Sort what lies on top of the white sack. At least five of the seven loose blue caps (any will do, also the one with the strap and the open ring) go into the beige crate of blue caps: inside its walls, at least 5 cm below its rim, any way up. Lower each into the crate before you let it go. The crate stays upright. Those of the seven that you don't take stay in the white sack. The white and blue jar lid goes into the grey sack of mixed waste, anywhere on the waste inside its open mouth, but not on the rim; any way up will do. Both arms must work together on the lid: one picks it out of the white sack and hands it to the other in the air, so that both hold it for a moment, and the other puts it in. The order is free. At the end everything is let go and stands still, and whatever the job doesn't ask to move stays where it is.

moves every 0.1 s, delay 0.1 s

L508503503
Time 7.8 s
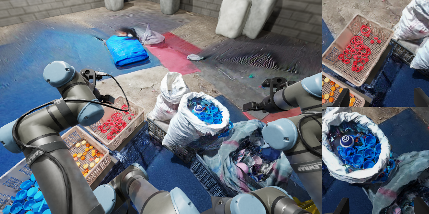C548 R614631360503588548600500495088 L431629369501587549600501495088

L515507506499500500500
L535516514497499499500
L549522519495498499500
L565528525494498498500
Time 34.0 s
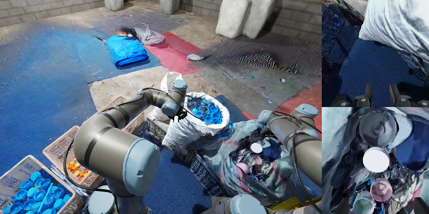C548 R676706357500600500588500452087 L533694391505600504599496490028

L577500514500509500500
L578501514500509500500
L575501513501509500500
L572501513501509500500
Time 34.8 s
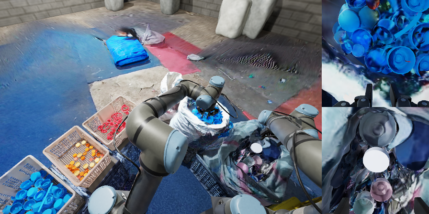C548 R676706357500600500588500452087 L582694400506600505595496469028

L509501501
L505501500
hold
hold
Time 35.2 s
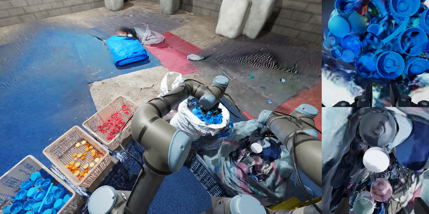C548 R676706357500600500588500452087 L586694401506600505594496468028

hold
L501505505499500502500
L503510510497500503500
L505522516496500505500
L505529517495500505500
L503535512497500504500
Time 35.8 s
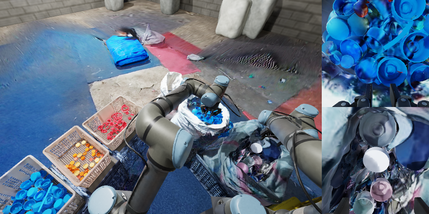C548 R676706357500600500588500452087 L587699404502600502595498468028

L501533506
L499526501
L500519500
L500509500500500500472
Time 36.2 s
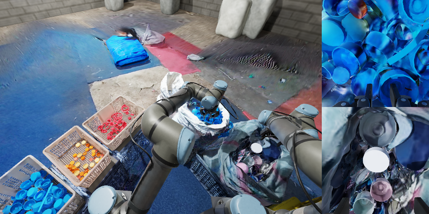C548 R676706357500600500588500452087 L588710407500600500595500468028

L500504500500500500472
L500500500500500500473
L499500500500500500490
L499491500
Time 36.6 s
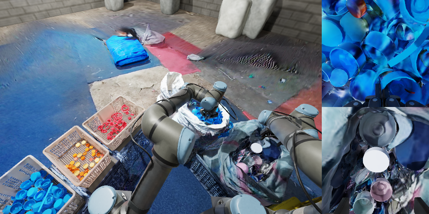C548 R676706357500600500588500452087 L588711407500600500595500468004

L500481500
L495459499
L491444499
L485450497
